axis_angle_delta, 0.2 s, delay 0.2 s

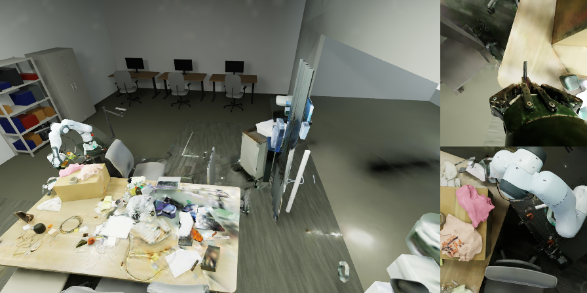R 429 126 69, -13 11 -99, 58 81 2, 8. Camera 523 3082 1971, -60 -56 -57, -68 73 0

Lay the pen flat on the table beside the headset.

position: 1.1 0.1 -2.6; rotation: -0.16 -0.26 -0.95 1.2; gripper: 0.0
